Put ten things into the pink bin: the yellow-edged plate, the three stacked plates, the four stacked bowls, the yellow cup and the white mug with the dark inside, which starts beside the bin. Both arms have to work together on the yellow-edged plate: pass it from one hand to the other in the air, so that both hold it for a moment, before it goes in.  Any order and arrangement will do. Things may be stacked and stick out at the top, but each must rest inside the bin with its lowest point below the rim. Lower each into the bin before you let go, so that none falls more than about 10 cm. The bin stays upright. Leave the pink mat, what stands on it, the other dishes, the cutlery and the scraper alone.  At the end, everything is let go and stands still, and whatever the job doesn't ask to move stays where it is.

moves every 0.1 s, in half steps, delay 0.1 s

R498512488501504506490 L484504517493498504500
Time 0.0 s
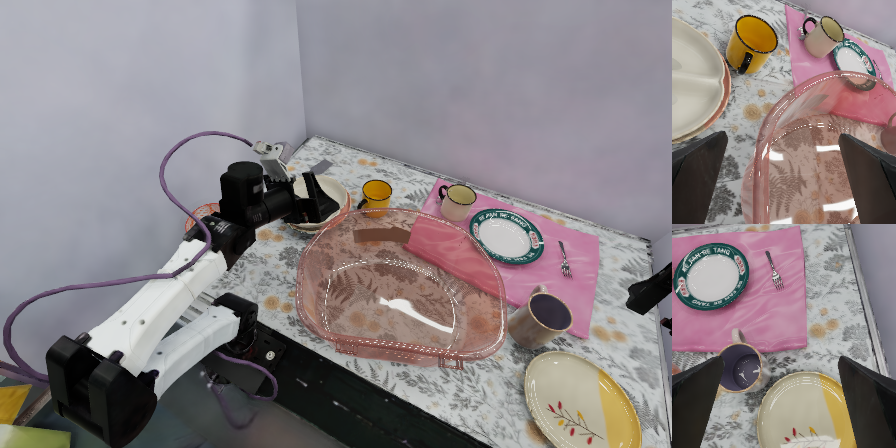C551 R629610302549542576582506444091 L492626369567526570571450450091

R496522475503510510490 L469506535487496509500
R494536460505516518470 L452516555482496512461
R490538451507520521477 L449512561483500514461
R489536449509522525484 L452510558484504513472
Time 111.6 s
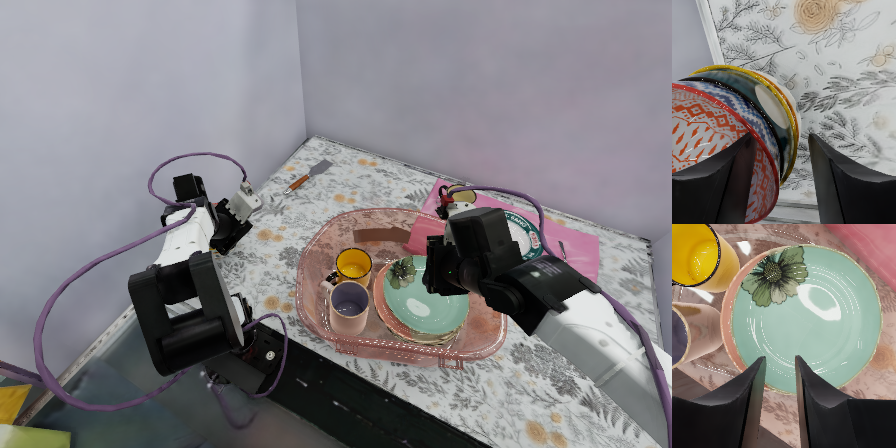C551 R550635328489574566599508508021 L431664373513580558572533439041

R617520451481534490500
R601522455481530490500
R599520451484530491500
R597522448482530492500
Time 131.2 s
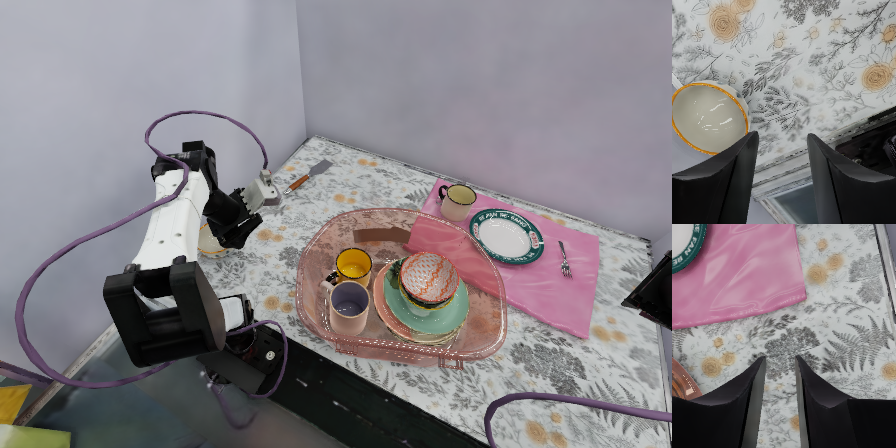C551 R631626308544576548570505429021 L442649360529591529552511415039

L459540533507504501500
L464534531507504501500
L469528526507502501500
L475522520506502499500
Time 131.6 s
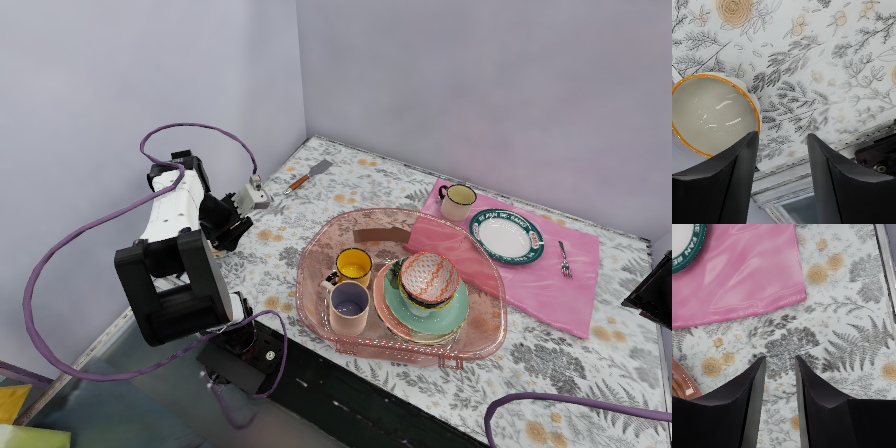C551 R631626308544576548570505429021 L436656364528591530553511416039

L479516516
L484514513
L487514509
L489514508502504499500
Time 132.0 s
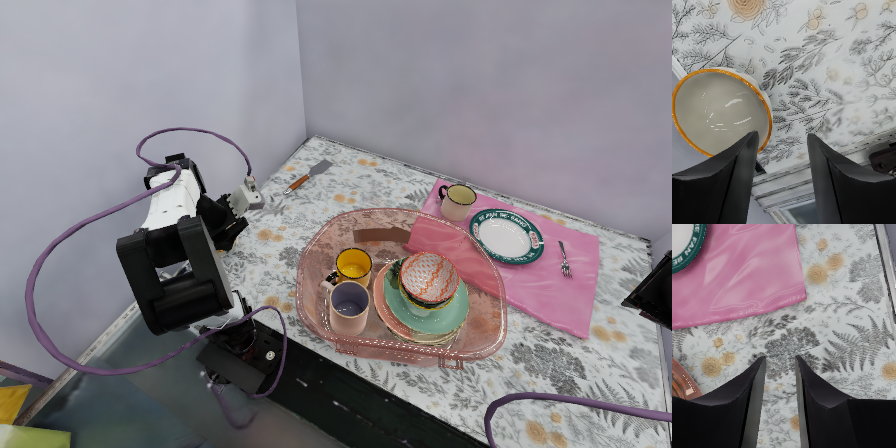C551 R631626308544576548570505429021 L433658366528591531554512416039

L488516507
L488514507502502499500
L489512506
L495508503
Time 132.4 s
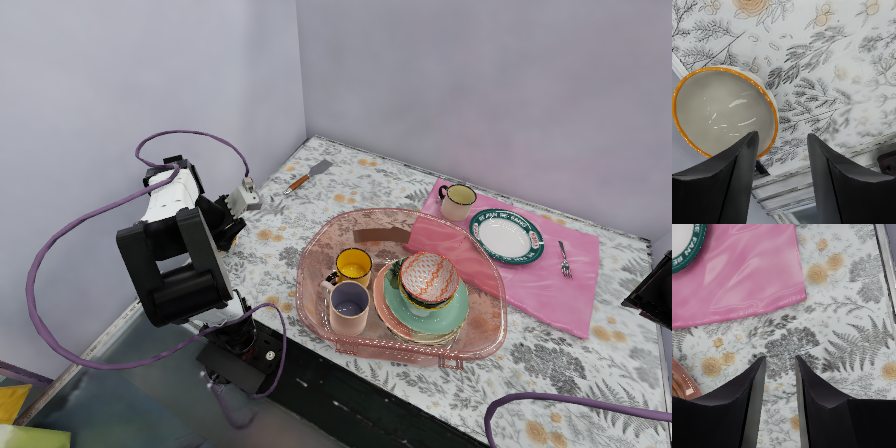C551 R631626308544576548570505429021 L432660367528591531554512417039

L498506501
L499504498
hold
hold
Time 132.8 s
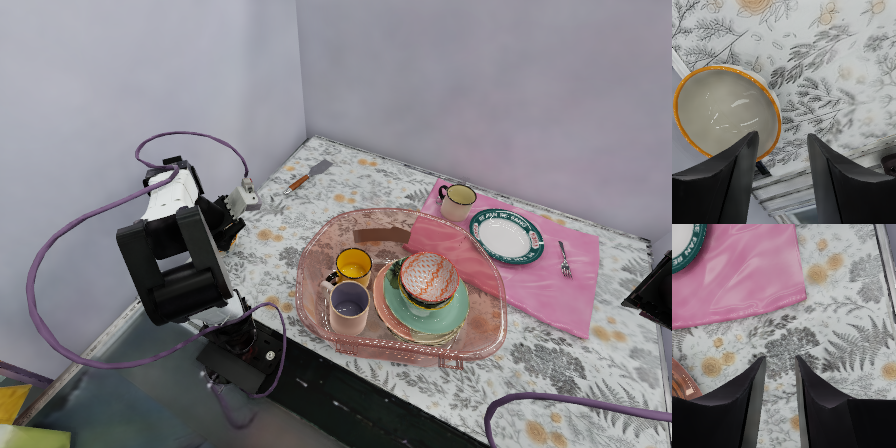C551 R631626308544576548570505429021 L431660367528591531554512417039

hold
hold
hold
hold
hold
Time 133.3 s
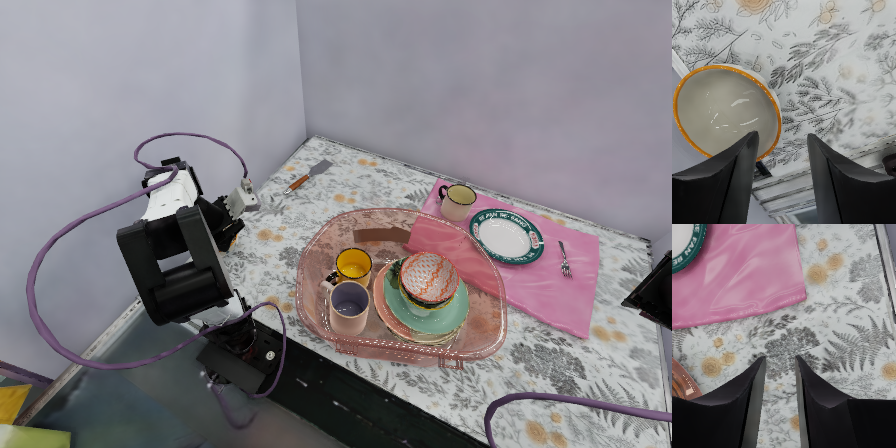C551 R631626308544576548570505429021 L431660367529591531553512416039

hold
hold
L498518501
L496534505
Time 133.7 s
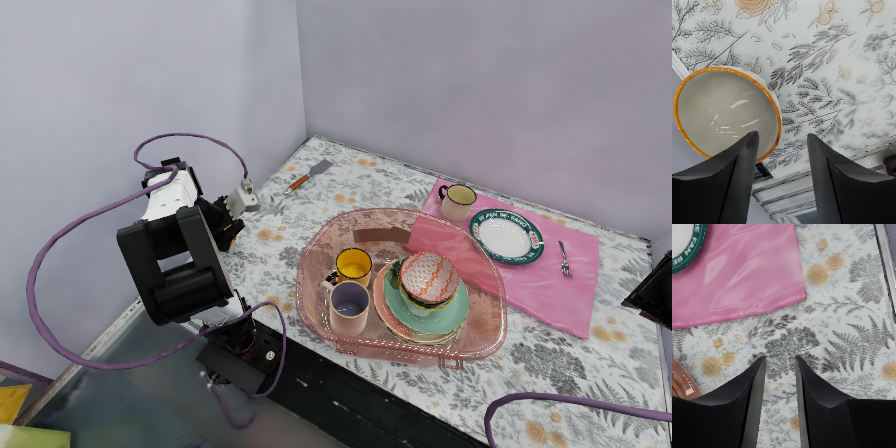C551 R631626308544576548570505429021 L431661367529590532553512416039

L491560509497498499500
L486574517
L484564520
L483546523506498503500
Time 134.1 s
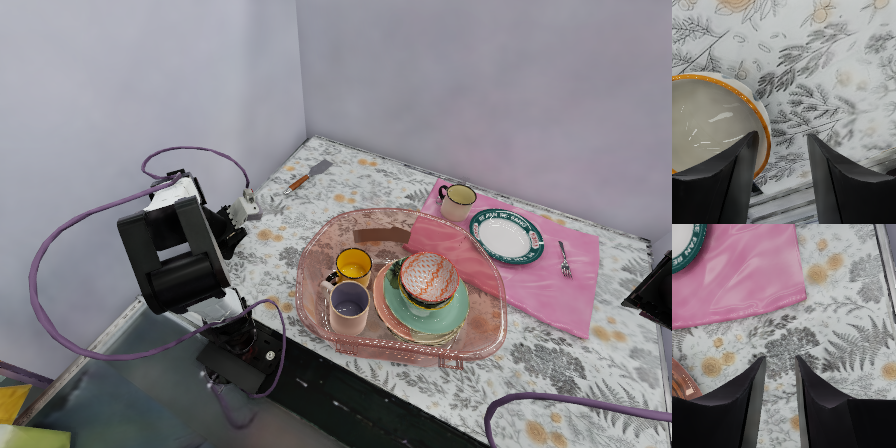C551 R631626308544576548570505429021 L431672366531591527554507416039

L485518524510498506500
L488504520509498504500
L491500514506500503500
L496498509
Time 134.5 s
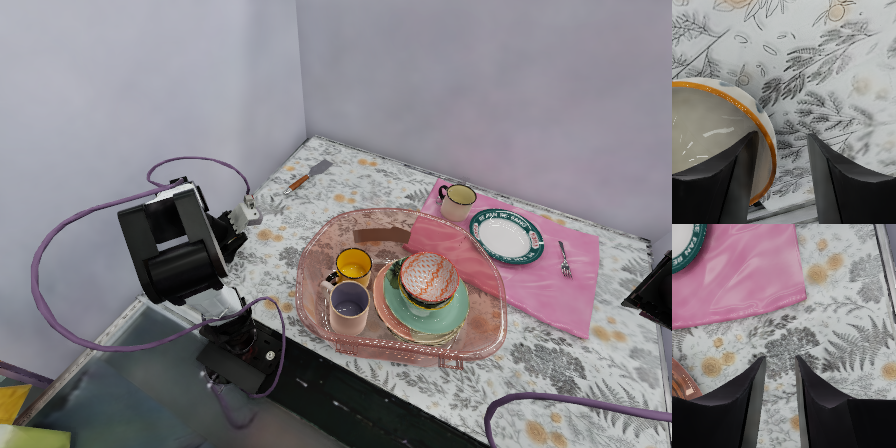C551 R631626308544576548570505429021 L430674368530591530554510416039

L497498506
L497498504
L499498503501500502460
L499498503501500502460
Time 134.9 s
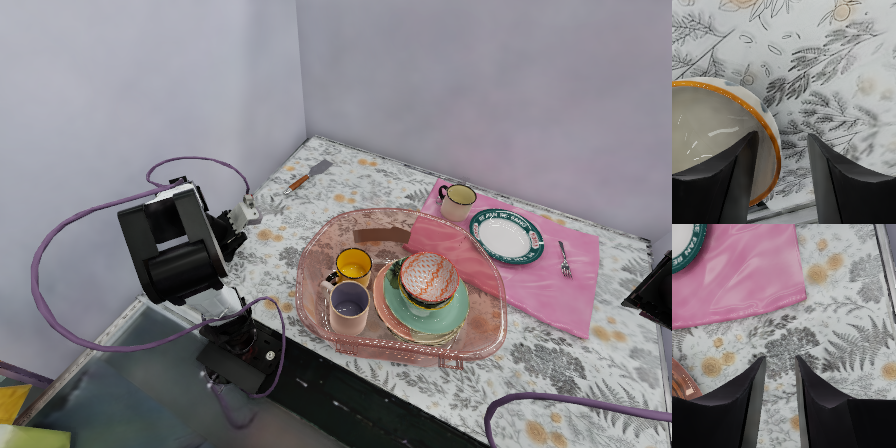C551 R631626308544576548570505429021 L430674368529591531554511416026

L499498503501498502474
L502502499497498499494
L501502497497498499494
L501502497497498499494
L501486502500500500494
L502470504503500501494
L513438500505500502494
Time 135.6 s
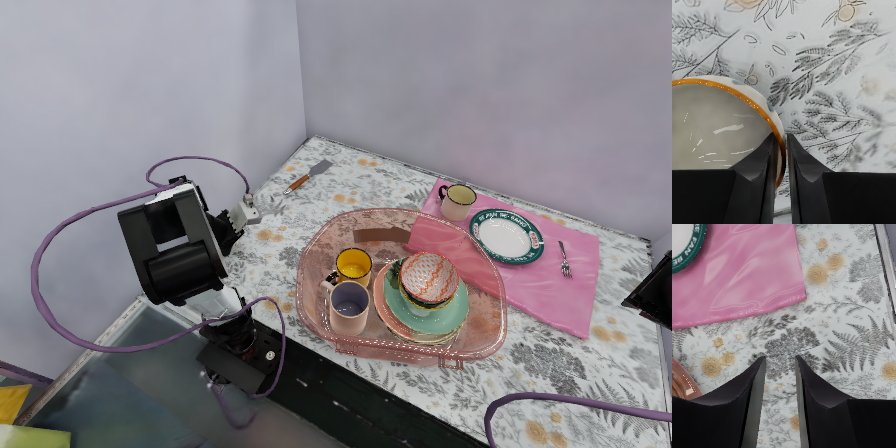C551 R631626308544576548570505429021 L429674369529590532553512416006

L524408498510502501494
L548386483512502501495
L563374478516502500495
L576372468515502499495
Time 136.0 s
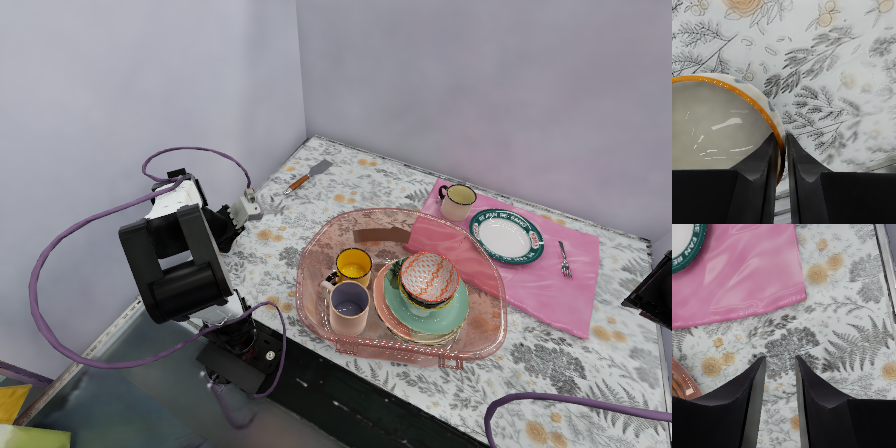C551 R631626308544576548570505429021 L434663366529589534551516416005

L581378456512500496495
L582382454509498495495
L580386450507496496495
L581394447505492497495
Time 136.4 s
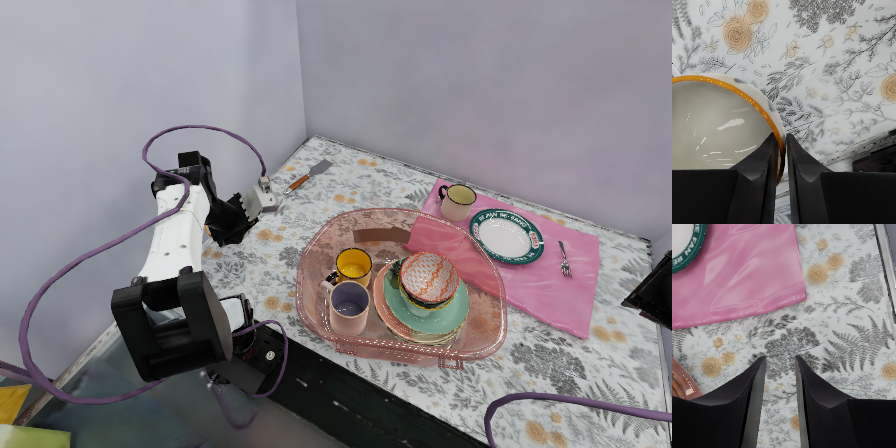C551 R631626308544576548570505429021 L450645359534586538546520413005

L577400445504490500495
L567416448504486500495
L557426454505482502495
L543436466505478502495
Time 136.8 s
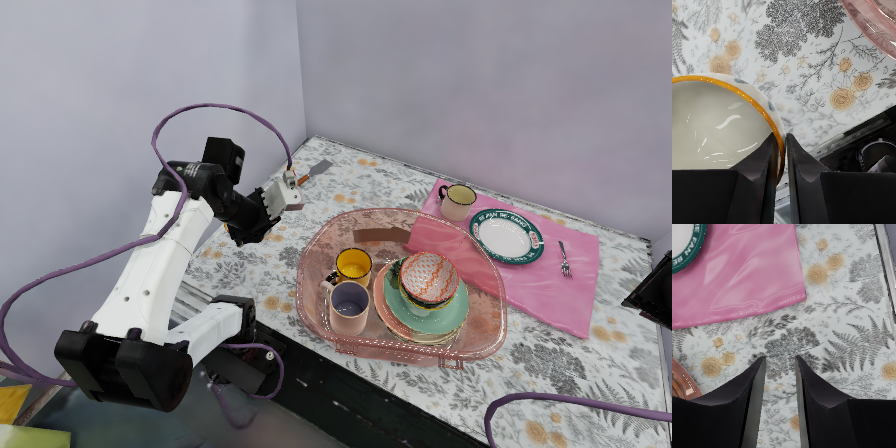C551 R631626308544576548570505429021 L463636350537586535539519410005

L543440470506476503495
L548442474510474501495
L548444479512474501495
L553448481512474498495
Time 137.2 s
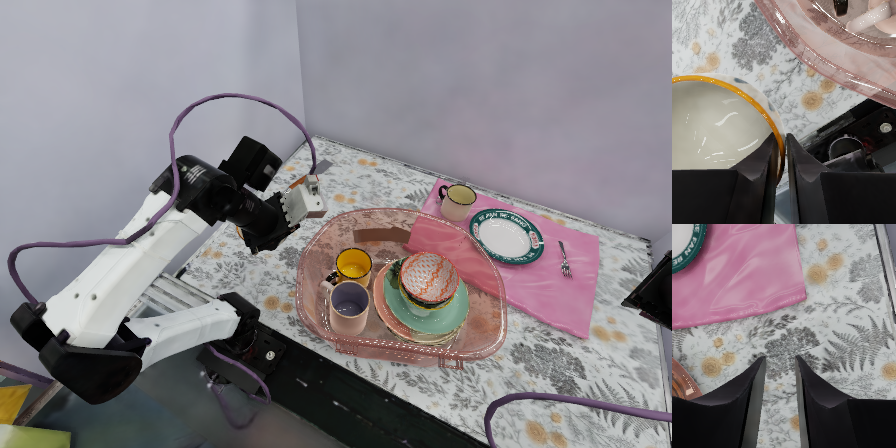C551 R631626308544576548570505429021 L473630341536588531534518408005

L556452486512470496495
L562454485512472496495
L569458481511474492495
L572460482510474490495
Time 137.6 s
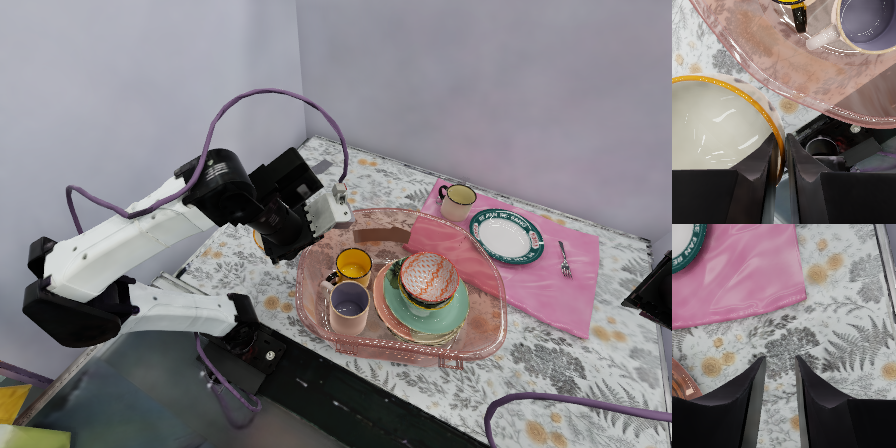C551 R631626308544576548570505429021 L483628333532590528534517407005

L574464481510476490495
L555464493511476487495
L557464492513480486495
L561466487511482487495
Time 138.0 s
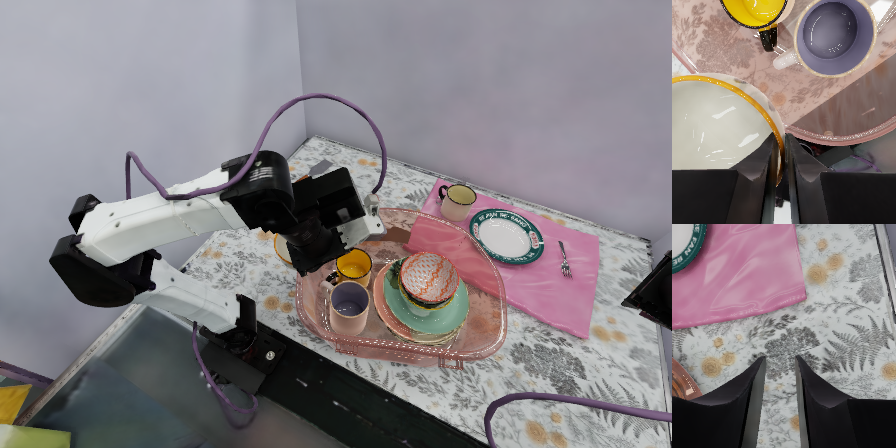C551 R631626308544576548570505429021 L492628328529592527537515408005

L579466478511486487495
L570470483509488486495
L566472487509486486495
L562470489509486484495
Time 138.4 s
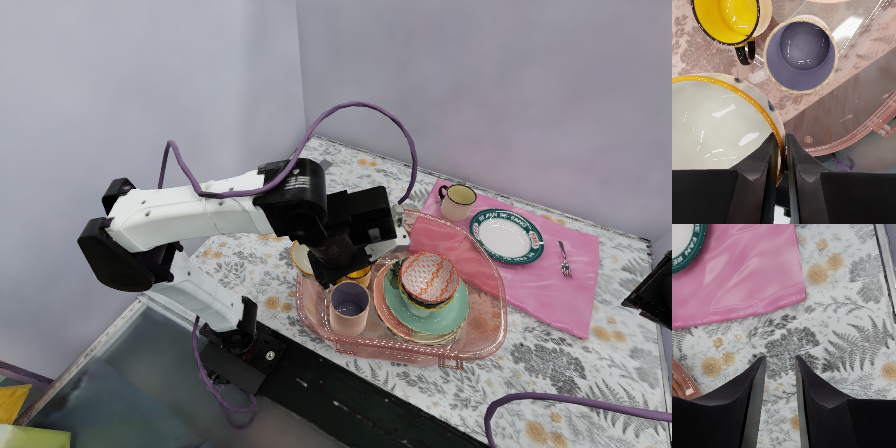C551 R631626308544576548570505429021 L501628321527593525536514408005

L566466487509490484495
L563468486510492485495
L554470496510490485495
L544468501511490483495
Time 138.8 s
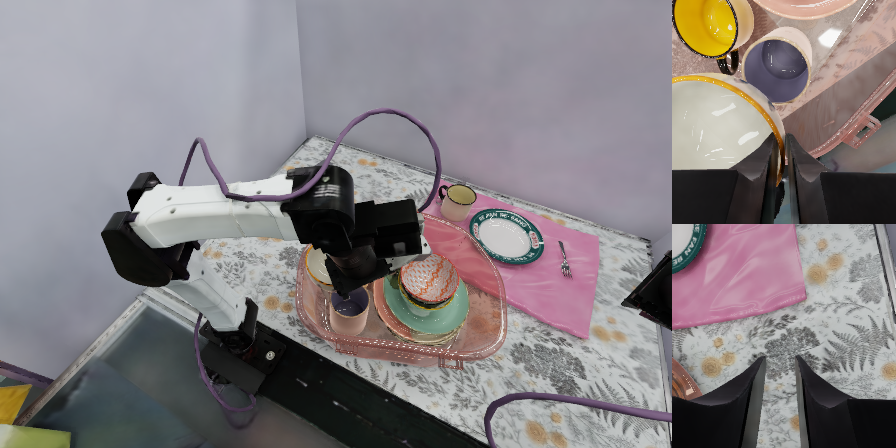C551 R631626308544576548570505429021 L509628317527593524536513408005

L537468505511490483495
L535468506511492483495
L537468505512492484495
L537470505512494484495
